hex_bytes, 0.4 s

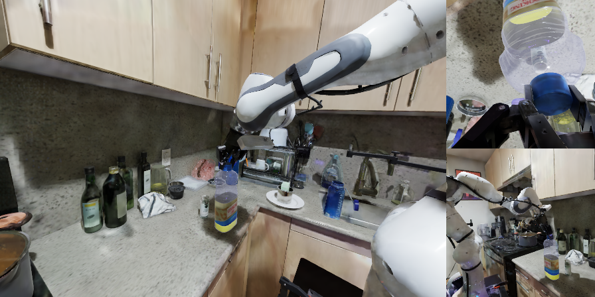R 25 173 593, -22 92 33, -83 0 -55, 42. Camera 468, 1 17 99, 100 -7 0

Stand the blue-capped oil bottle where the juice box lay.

5C15E1898800800800F85
